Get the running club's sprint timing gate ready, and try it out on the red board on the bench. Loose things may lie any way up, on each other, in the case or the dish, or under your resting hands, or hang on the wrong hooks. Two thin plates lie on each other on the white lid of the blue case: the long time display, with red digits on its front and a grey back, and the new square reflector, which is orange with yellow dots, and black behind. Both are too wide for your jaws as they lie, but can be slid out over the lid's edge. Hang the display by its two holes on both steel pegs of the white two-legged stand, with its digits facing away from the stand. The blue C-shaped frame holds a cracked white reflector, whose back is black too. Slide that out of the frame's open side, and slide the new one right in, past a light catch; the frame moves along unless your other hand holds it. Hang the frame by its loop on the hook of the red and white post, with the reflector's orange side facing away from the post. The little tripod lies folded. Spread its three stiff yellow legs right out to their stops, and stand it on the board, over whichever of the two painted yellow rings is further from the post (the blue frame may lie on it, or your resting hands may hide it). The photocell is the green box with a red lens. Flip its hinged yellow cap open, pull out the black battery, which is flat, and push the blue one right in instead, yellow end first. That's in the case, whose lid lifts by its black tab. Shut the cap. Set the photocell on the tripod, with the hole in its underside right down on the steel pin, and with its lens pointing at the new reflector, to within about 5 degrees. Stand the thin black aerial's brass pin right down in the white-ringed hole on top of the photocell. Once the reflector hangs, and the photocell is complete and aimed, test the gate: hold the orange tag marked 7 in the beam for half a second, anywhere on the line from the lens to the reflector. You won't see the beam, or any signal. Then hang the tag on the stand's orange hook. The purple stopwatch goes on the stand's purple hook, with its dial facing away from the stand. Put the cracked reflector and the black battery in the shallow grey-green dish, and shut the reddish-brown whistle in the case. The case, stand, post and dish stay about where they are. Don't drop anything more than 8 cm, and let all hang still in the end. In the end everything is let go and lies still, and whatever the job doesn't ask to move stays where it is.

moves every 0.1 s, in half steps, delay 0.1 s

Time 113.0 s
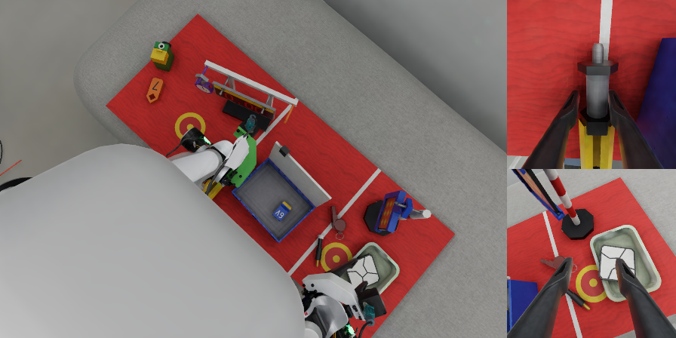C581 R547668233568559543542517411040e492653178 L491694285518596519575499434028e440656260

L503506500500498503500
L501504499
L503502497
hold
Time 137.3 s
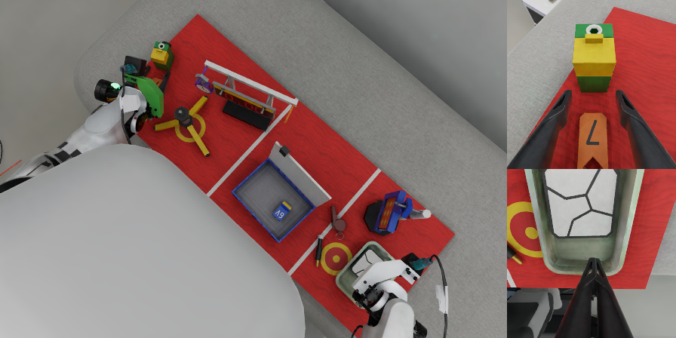C581 R553687223505600506573500432000e533639178 L452690332526550583595500470041e418650267

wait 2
L501508507501498501500
L503514514501494501500
L510514524
L513516530
L513512527
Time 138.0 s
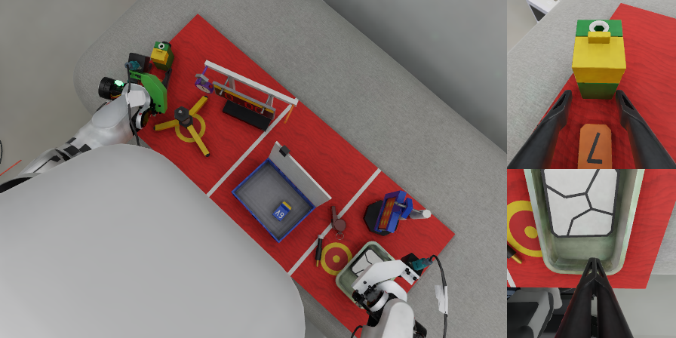C581 R553687223505600506573500432000e533639178 L452693336523550583596501473041e422650269

L510508521
L506504511501500499460
L504500504501500499460
L503500500501502499474
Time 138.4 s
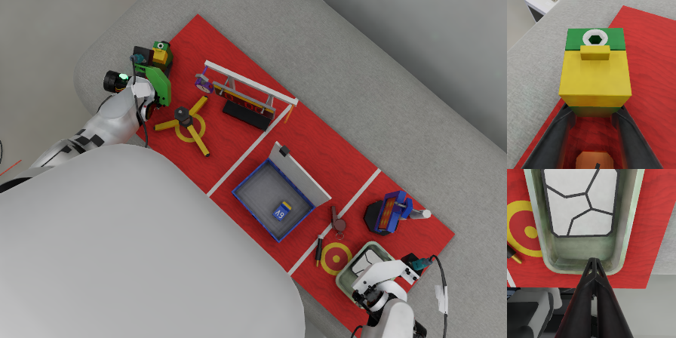C581 R553687223505600505573500432000e533639178 L454695340523550584596501473028e426650273

L503500500501502499474
L501500499500500500474
hold
hold
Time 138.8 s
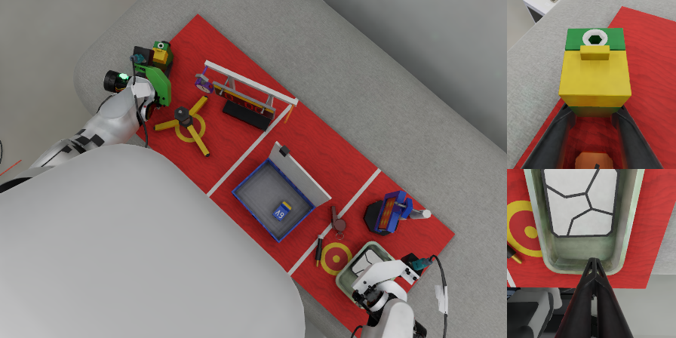C581 R553687223505600505573500432000e533639178 L454695340523550584596500473028e426650273

hold
hold
R487496510507500504500 L501484501
R476490518511500509500 L501468501
R449478536524498519500 L500454494504504501490
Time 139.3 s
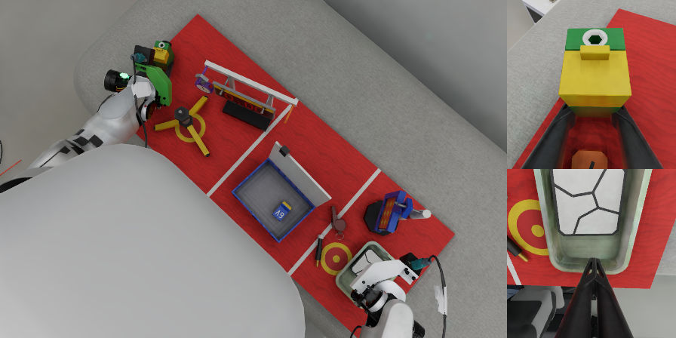C581 R551686224503600509573504432000e532639177 L454693339524550583596500472028e425650272

R425466555534498528500 L501450487508506503490
R413460563538502533500 L509442466516516510490
R409458567542504534500e477522506 L517434449524528516490
R406456567542506534500e470526510 L526430432528534517490
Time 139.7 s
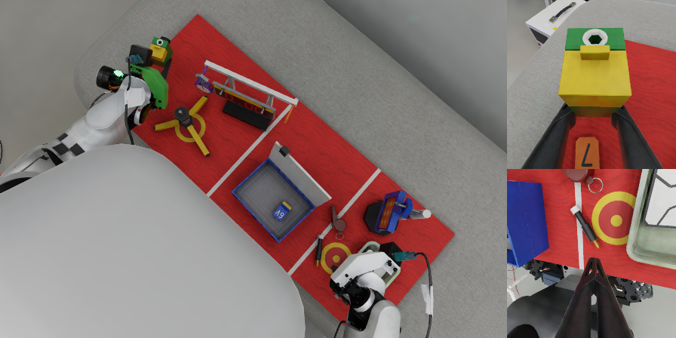C581 R535678236482593534568536437000e528643178 L456680334530543585593508464028e416648269

R406456567539508534500 L529424424530536519490
R408456569539510537500 L536430417531536520490
R408456566539512537500 L543436415531536520490e473488470
R423462556532512530500 L550448411531536517490e490502462
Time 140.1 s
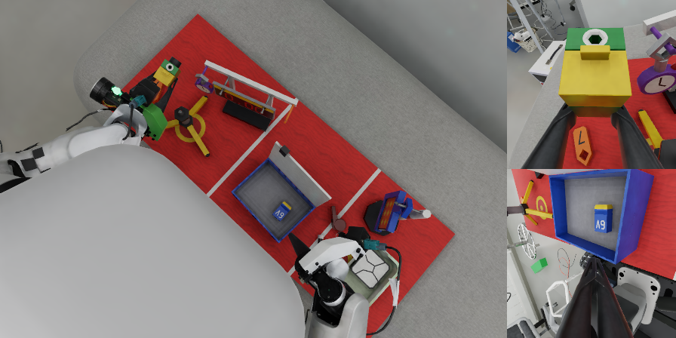C581 R515669250464571561550569449000e519650181 L464665318547529583577531445028e406642265

R435470545525510526500 L553456411532532513490
R457480531517506517500e446518522 L564476408532532513490
R473486518508504511500e457512517 L570488408532530513490
R489494508503504506500 L574506410532528510490e541538456
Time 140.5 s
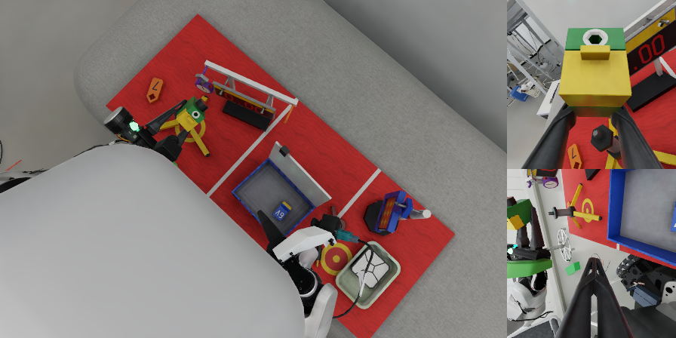C581 R504664258458555573536583458000e508654186 L474657301563516576560552439028e405643260

L575520414535526507490e551540449
L573536420535524507490
L571544427537524509490
L560542441532520507490
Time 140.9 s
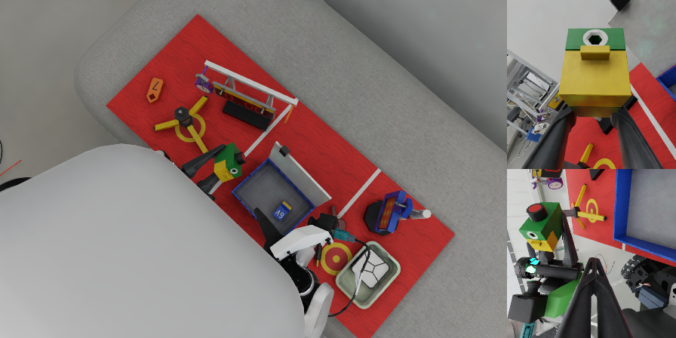C581 R503663259458553574533585458000e506655187 L492663280577501564542574448028e416651252

Re482504507 L548536452528516503490
Re477504508 L531524469520512503490e533510479
L520514483511508503490e521504479
L509508494
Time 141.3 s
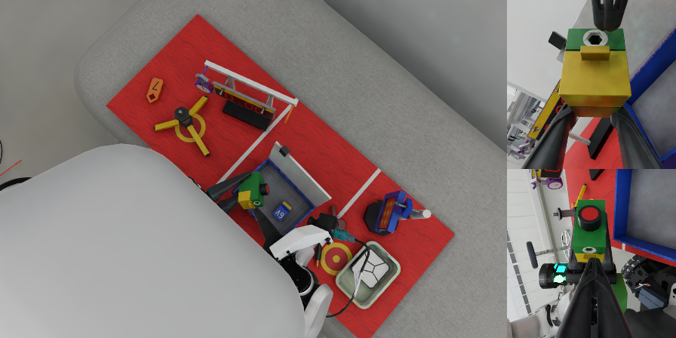C581 R503663259458553574533585458000e503655188 L500670271584493554534584458028e424655248

hold
hold
hold
R499506504501498501500
R497510508
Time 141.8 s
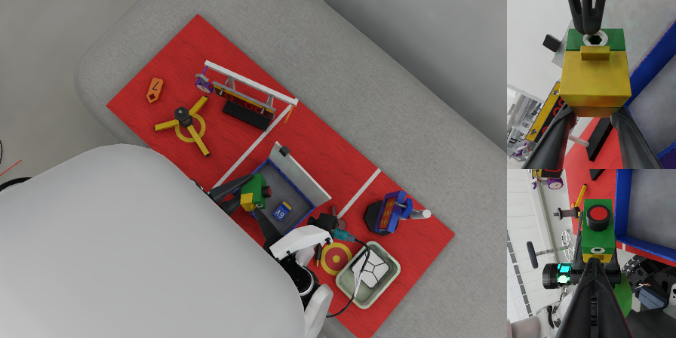C581 R503663259458553574533585459000e503655188 L501670271584493554533585459028e425655247

R494508506
R489504503
R486502494
R483500489
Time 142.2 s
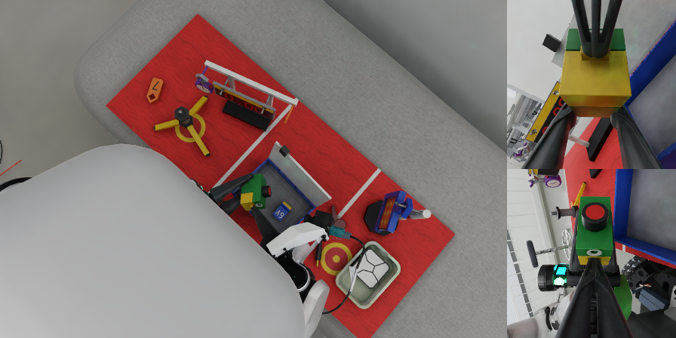C581 R501665260457552574533585459000e502656188 L501670271584493554533585459028e425655247

R482502490
R480504491e475500491
R482504493e475498494
R482504496
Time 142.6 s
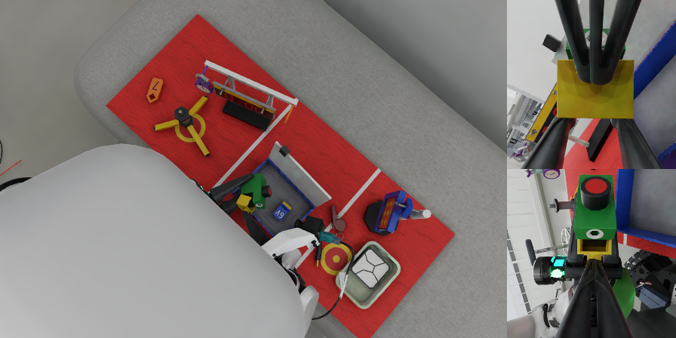C581 R498665258457552574533585459000e498655186 L501670271584493554533585459028e425655247

R493500499
R506496497
R514496506
R515500516
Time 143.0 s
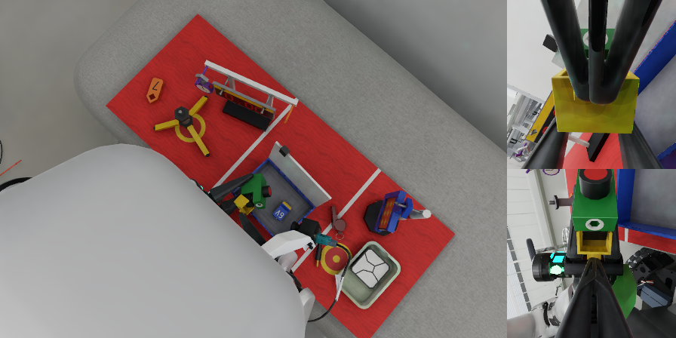C581 R497665257457552574533585459000e497655186 L501670271584493554533585459028e426655247

R501504516
R489508511
R484506504
R484504499
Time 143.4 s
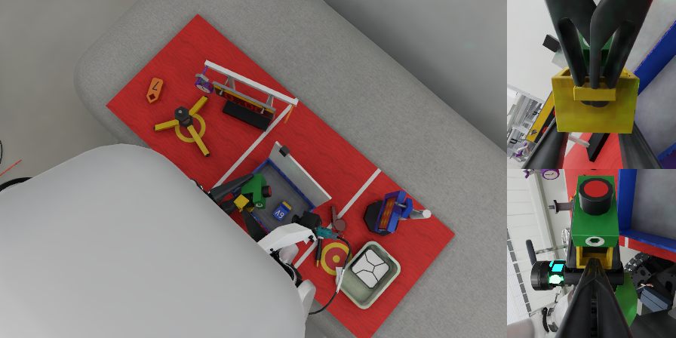C581 R497666260457552574533585459000e497656188 L501670271584493554533585459028e426655247

R484504499
R486506503
R487506504
R487506504
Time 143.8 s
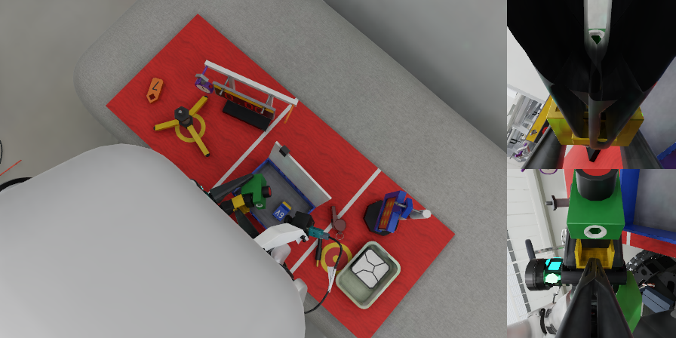C581 R494668260457552574533585459000e495655187 L501670271584493554533585459028e425655247

R491502503
R496500501
R506492489
R511484477
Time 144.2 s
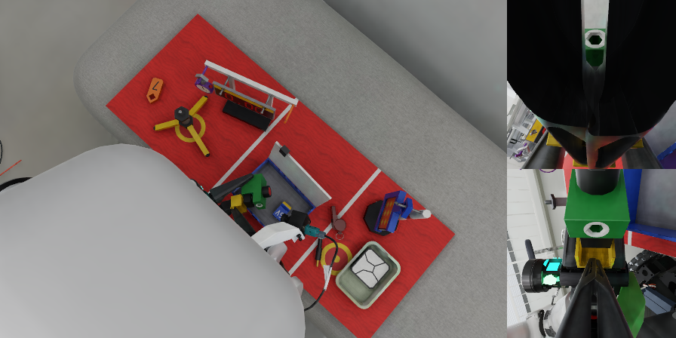C581 R493668260457552574533585459000e494655187 L501670271584493554533585459028e426655247

R518486482503506497514
R518490490506512494506
R523492500509520489506
R528494509511528486500
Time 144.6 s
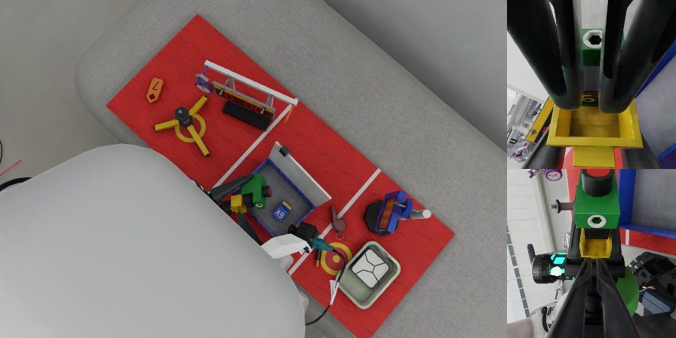C581 R497665257464551578533585460007e494655184 L501670271584493554533585459028e426655247

R515500513507518493528
R501506513501506499526
R499502510501502499514
R500498506
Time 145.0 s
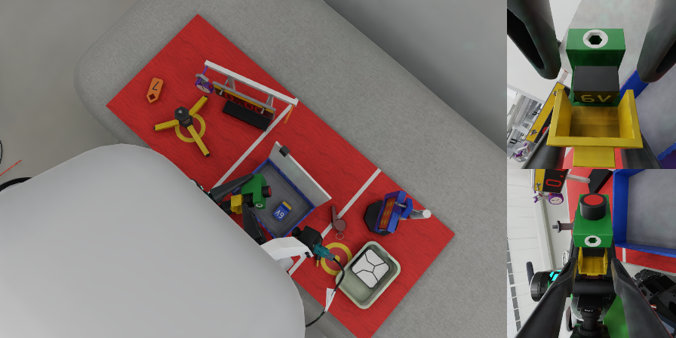C581 R499666259475549583533585459033e491654184 L501670271584493554533585459028e426655247

hold
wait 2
R499504510
R494508517501502499500
R494510520
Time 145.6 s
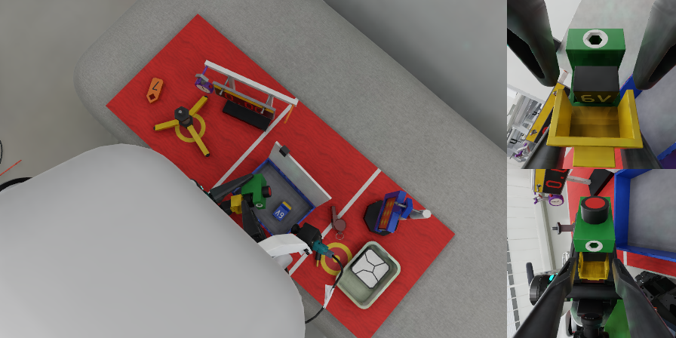C581 R499666261476549584533585459034e491655185 L501670271584493554533585459028e426655247

R496510518
R497504511500500500465
R499500504500500500465e511502500
R500500500500500500480e511502497
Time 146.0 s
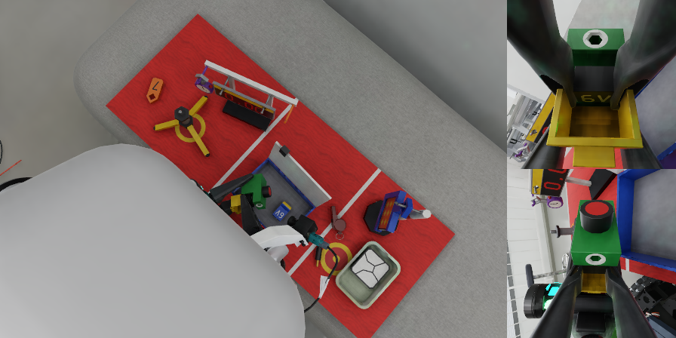C581 R498668264476549584533585460020e491655187 L501670271584493554533585459028e426655247

R501500499500500500481
R500500500500500500481
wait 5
R500496492
R500494486
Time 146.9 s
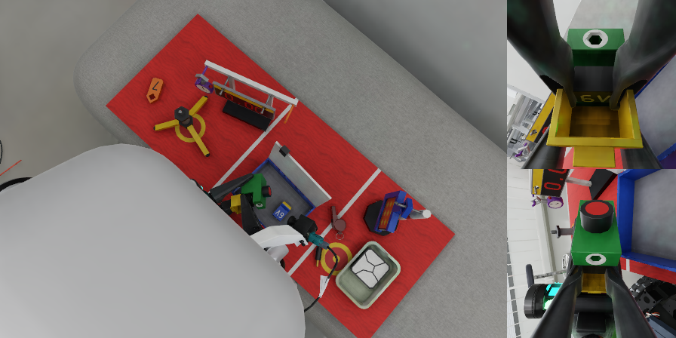C581 R498668264476549584533585460020e492655186 L501670271584493554533585459028e426655247

R499490473
R499484462
R497486463
R497488466
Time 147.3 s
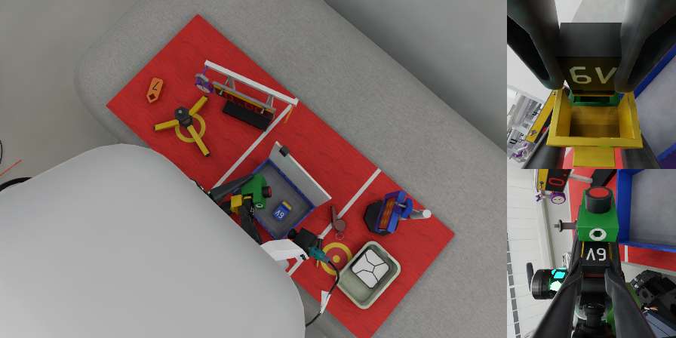C581 R498665258477549584534585460020e491654182 L501670271584493554533585459028e426655247

R499494482
R500500494
hold
hold
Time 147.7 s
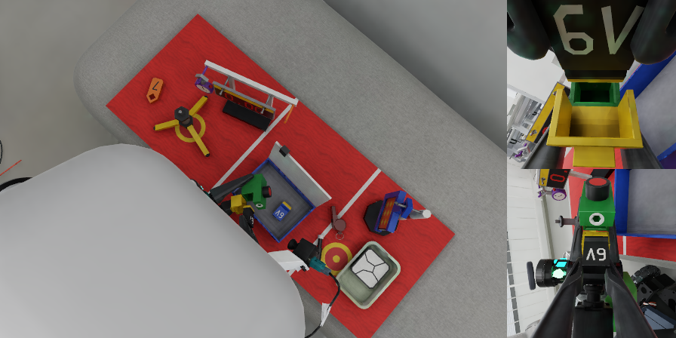C581 R498663255477549584534585460020e491653178 L501670271584493554533585459028e426655247

R501500490
R503498483497500500490
R524508473490502487490
R545518466486502477490
R568530455479504467490
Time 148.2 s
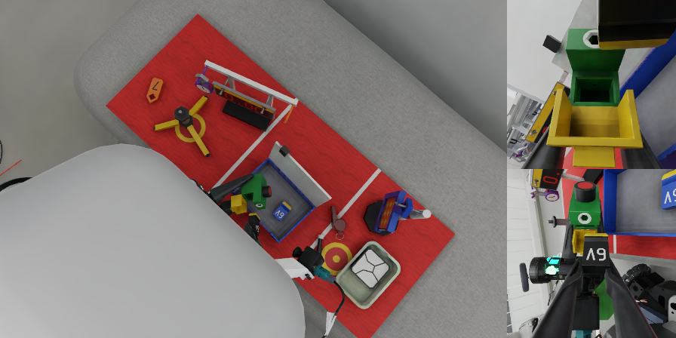C581 R501665251480554582538581456020e492652175 L501670271584493554533585459028e426655247

R585536447473504459490e524490473
R589538443473504456490e520488475
R591540441473506456490
R591540441471504456490
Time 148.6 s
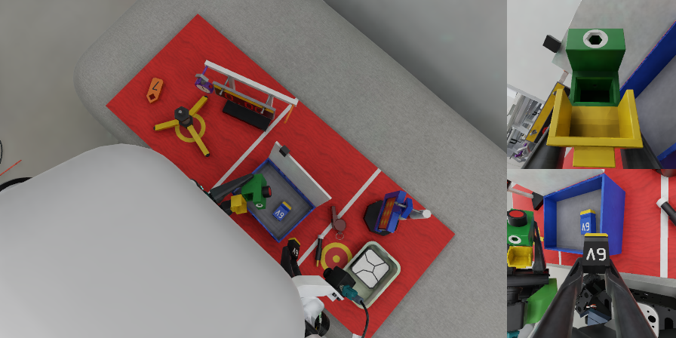C581 R519672240502571571558557441020e498650170 L501670271584493554533585459028e426655247

R591540441471504456490
R589538443473504459490
R587536445475504460490
R571528455478504466490
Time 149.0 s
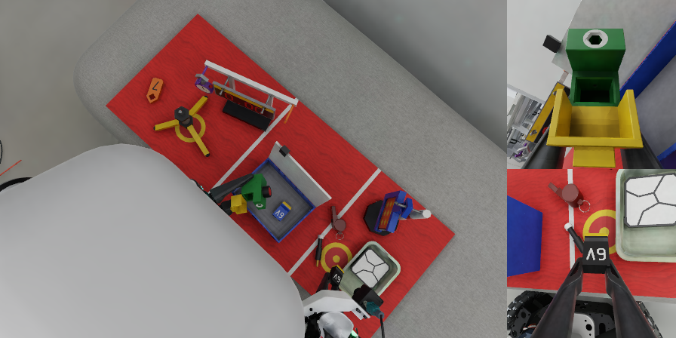C581 R539681227529579554569523431020e505646165 L501670271584493554533585459028e426655247

R557522464483504472490
R538514476490502482490
R523508486493500490490
R511502494497500494490
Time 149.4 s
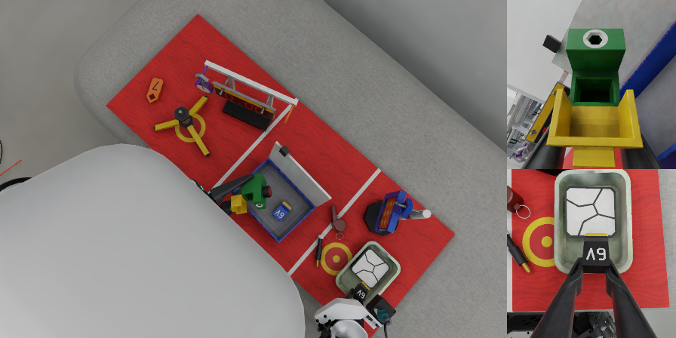C581 R549685221544578545569503428020e507645164 L501670271584493554533585459028e426655247

hold
hold
hold
R501516501499498501490
R501534504496498501490
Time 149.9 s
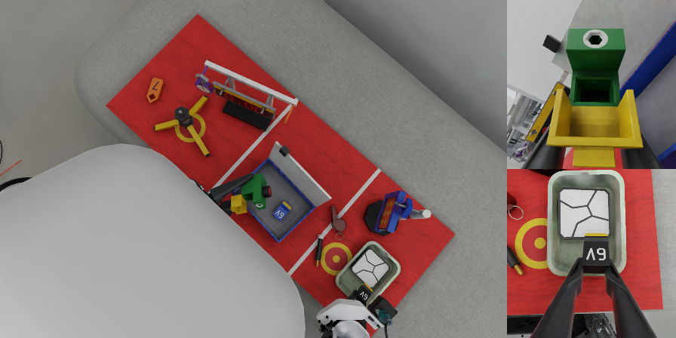C581 R550686220545578544569501428020e508645164 L501670271584493554533585459028e426655247

R499532504
R499524504
R499512501501498501514
R499502501501498501514
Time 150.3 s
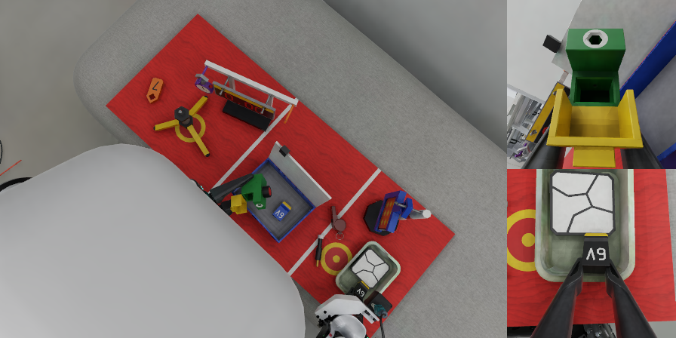C581 R550691221544579543570500429020e508647166 L501670271584493554533585459028e426655247

R500500500500500500511
hold
hold
hold
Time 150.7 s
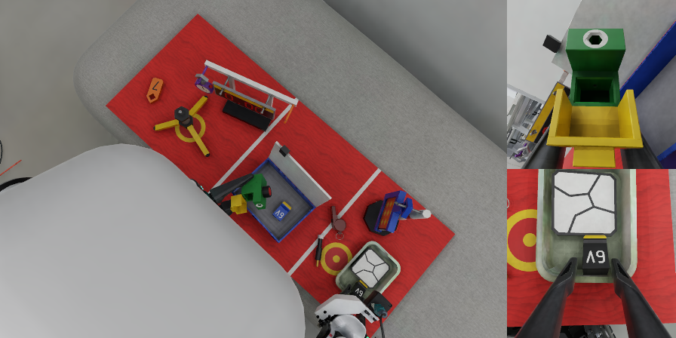C581 R550692221544578544570500429032e508646166 L501670271584493554533585459028e425655248

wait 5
R493488493 L494498500491504503490
R486476486 L487494499483510506490
R480468489497502503500 L477486497469522508490
R475464497496502504500 L469482497455530511490
R460456522493502510500 L465480498452532511490
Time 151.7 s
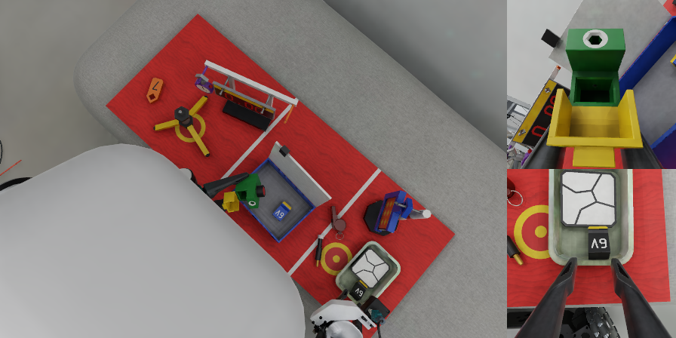C581 R547686219543580543570501428032e507645164 L498668271590507544523576440028e419652251

R447450544489504517500 L466478497450532512490
R449440562494492517500 L465476496450532512490
R452436568497480517500e527528558 L463478497452532514490
R461448566500470511500e525526562 L466480500456530512490
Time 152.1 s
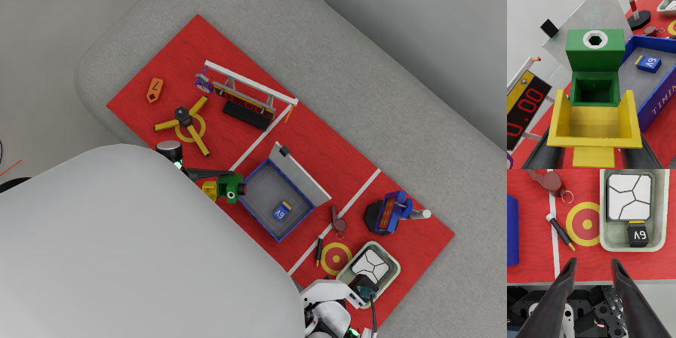C581 R536675228531588537571504430032e510647169 L490664270595527513499547412028e408646260

R464462569504466507500 L469482500460528511490
R463484562503474500500 L479488498474518508490e486480520
R460502556504482496500 L489492500486510503490e493490507
R443522553501498493500 L496496499493504501490
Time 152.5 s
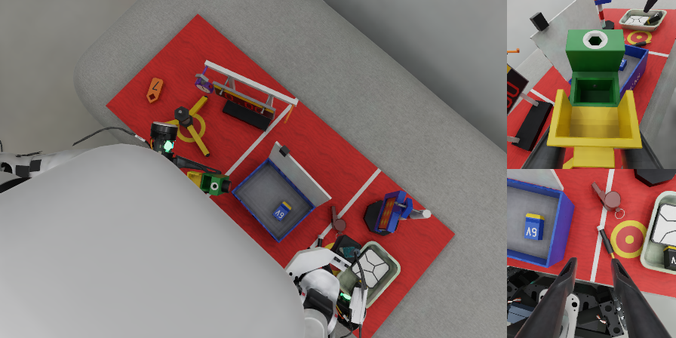C581 R528670241520588543584507446032e513652181 L485661270593534490481524405028e404640266

R430536555501512490500
R429538548500518494500
R436534538497520494500e405512543
R456522524499514496500e414504529
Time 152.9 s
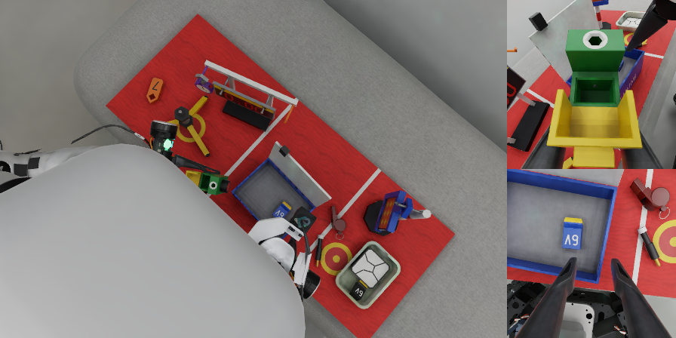C581 R515677252531586540578501438032e504655190 L485660269593534488480522405028e403639267

R470516513499510501500
R489508506
R496502501
hold
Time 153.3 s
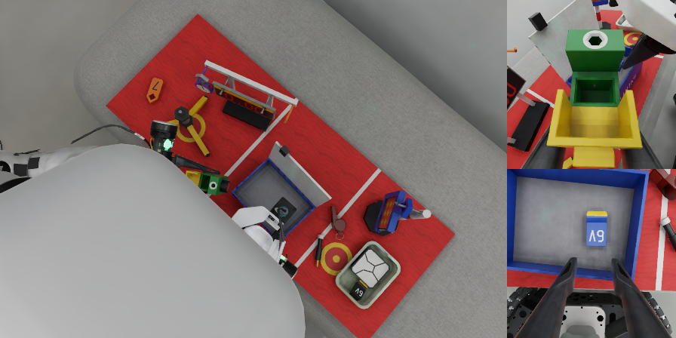C581 R510680254534586537574499433032e494656194 L485660269593535488480522405028e403639267

hold
R504510504
R510520507501502501500
R514526511
R514530511501500501500e486498511
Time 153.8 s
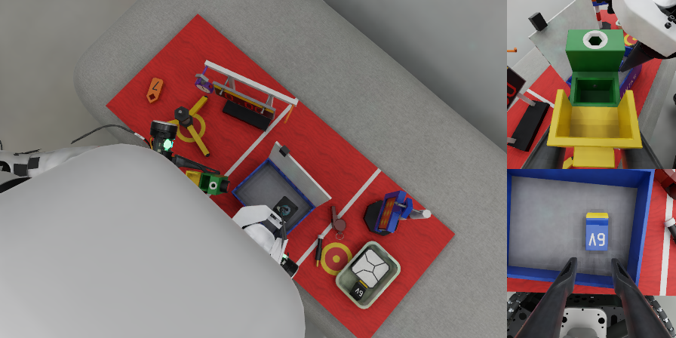C581 R511683255534586538574500433032e494656194 L485660269593535488480522405028e403639267

R513524510e483498511
R504520507
R504508504500500500468
R503500503500500500468
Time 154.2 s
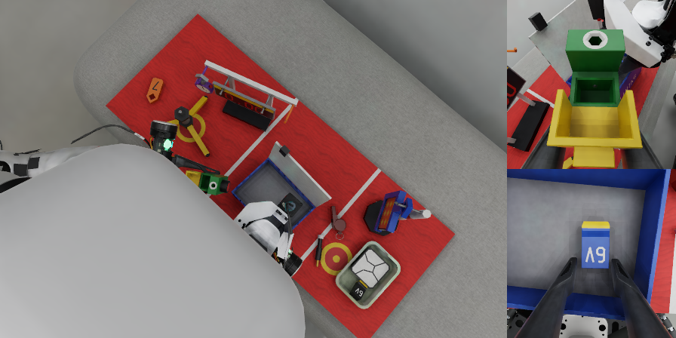C581 R513687257533586538574501433026e492656196 L485660269593535488480522405028e403639267

R501500501500500500481
R501500501500500500481
R501498501500500500481
hold
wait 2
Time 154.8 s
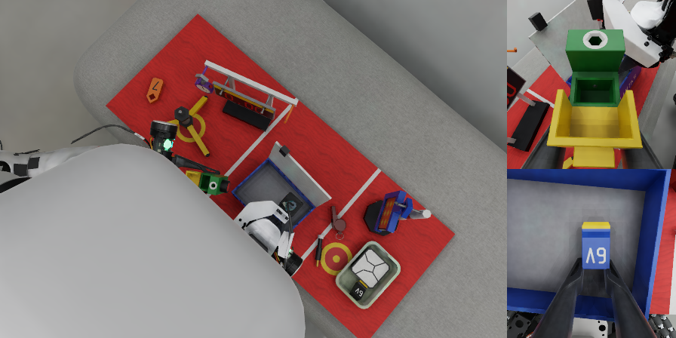C581 R513687257533586538574501433019e492656196 L485660269593535488480522405028e403639267

hold
R500482500
R500464500 L500498497
R500454503503498494490
R501450504506496489490
R503446506513492470490
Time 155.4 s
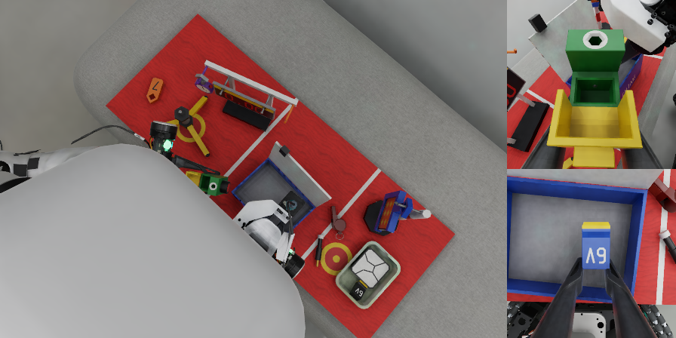C581 R513680257536585539574499433019e492656196 L485660269593534488480522405028e403639267

R507444507520486452490
R504444507524484445490e492498472
R504442507524484442490e494498472
R500446506524482442490
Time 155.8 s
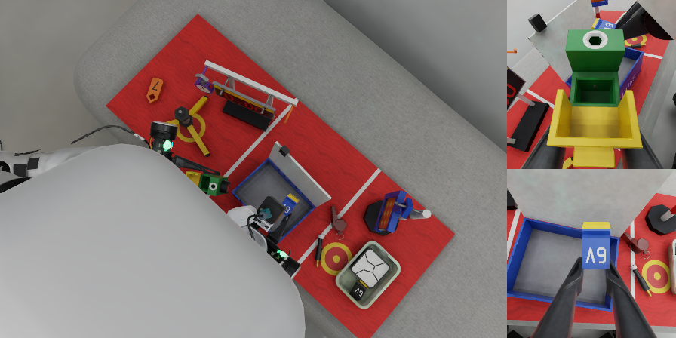C581 R515666259558560555577482439019e493656192 L485660269593534488480522405028e403639267

R500446506526482441490
R499448504523482441490
R494450506523480441490
R493452504526480441490e510498479
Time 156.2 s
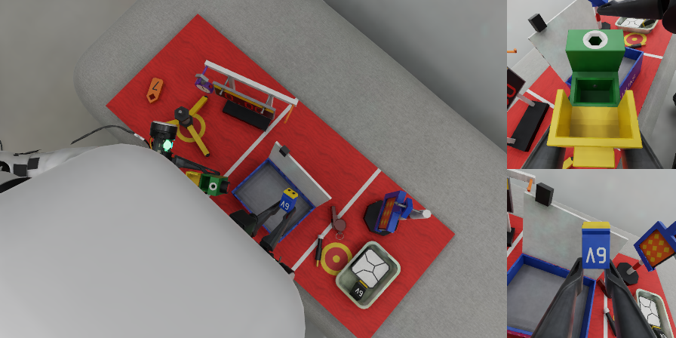C581 R515654261568518571571459443019e497655187 L485660269593535488480522405028e403639267

R493454504526480441490e506498483
R490462501522480442490
R489462503523480441490
R484464504523478441490
